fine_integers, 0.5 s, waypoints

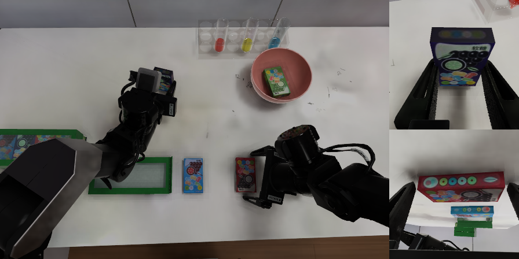R 259 -122 18, 16 47 -87, -97 25 -4, 98. L 490 85 53, 89 -26 -37, -28 -96 0, 45. Camera 183 14 622, 30 -1 -95, -2 -100 0
25922,-12233,1783,-16591,21073,3911,9753,48978,8490,5314,24471,-3511,16673,4499

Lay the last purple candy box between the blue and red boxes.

26456,-12502,5747,-17640,20438,3495,9800,35991,1672,8700,28924,-1780,9872,4007
